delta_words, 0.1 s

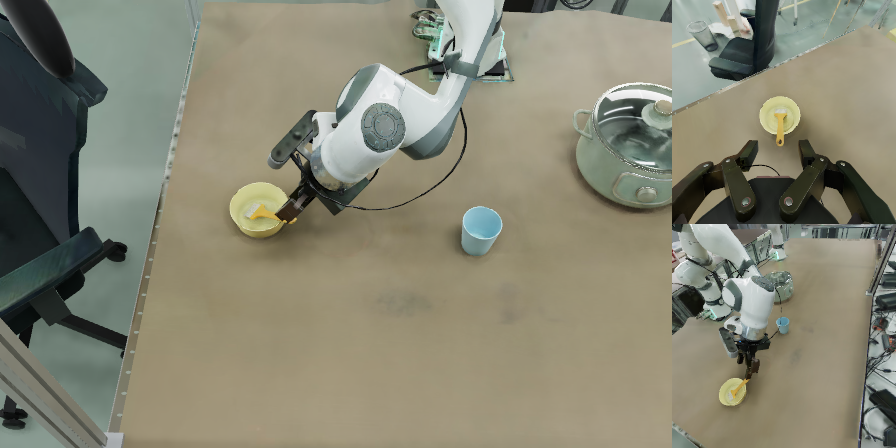R -71 1074 760, -40 88 27, 55 -1 84, 64. Camera 1212, 1 84 55, 100 -1 0

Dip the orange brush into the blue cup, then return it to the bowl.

R right 1 down 1 away 1 tipaway 0 close 1
